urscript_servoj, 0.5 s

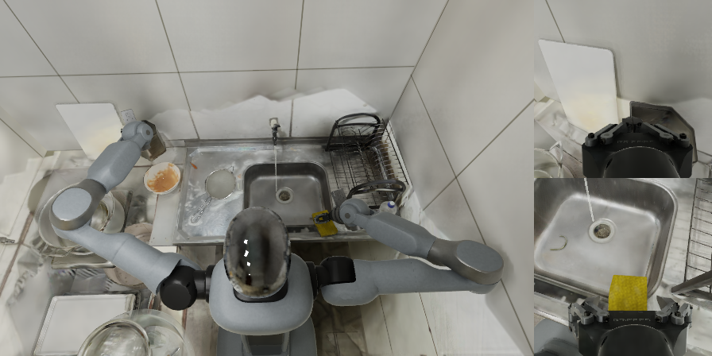R joints 113 15 -164 139 123 -38 35, 335 -272 184, 38 13 -92, 30 -95 -1, 92. L joints 113 33 -65 -81 -136 22 -46, 691 557 377, 66 45 -60, 47 -87 -13, 3. Camera -193 -18 1344, 53 -1 -85, -3 -100 -1
servoj([1.9799, 0.2598, -2.8668, 2.4315, 2.1394, -0.6690, 0.6043]) # right
rq_move(24) # right
servoj([1.9747, 0.5782, -1.1292, -1.4078, -2.3695, 0.3917, -0.7994]) # left
rq_move(248) # left

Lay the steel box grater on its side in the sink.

rq_move(23) # right
servoj([1.7812, 0.4933, -1.0498, -1.8134, -1.9961, 0.4880, -0.6933]) # left
rq_move(255) # left
